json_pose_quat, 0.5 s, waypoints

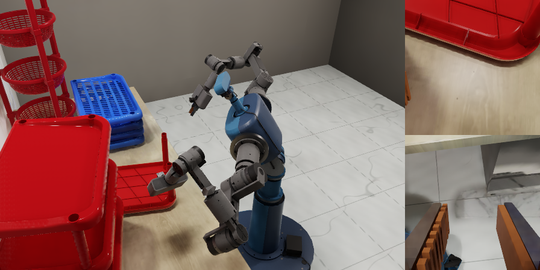R 468 -250 146, 48 30 -83, 48 -88 -4, 24. L 447 436 191, 39 -43 -81, -76 -65 -2, 68. Base. Camera 80 1516 1232, 15 -81 -56, -98 -18 0
{"right": {"position": [0.468, -0.250, 0.146], "rotation": [0.090, -0.928, -0.229, -0.281], "gripper": 0.024}, "left": {"position": [0.447, 0.436, 0.191], "rotation": [0.121, 0.864, -0.400, 0.282], "gripper": 0.068}, "base": [0.000, 0.000, 0.000]}

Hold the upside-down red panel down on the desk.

{"right": {"position": [0.467, -0.132, 0.124], "rotation": [0.124, -0.887, -0.306, -0.324], "gripper": 0.016}, "left": {"position": [0.446, 0.406, 0.189], "rotation": [0.204, 0.798, -0.451, 0.344]}}
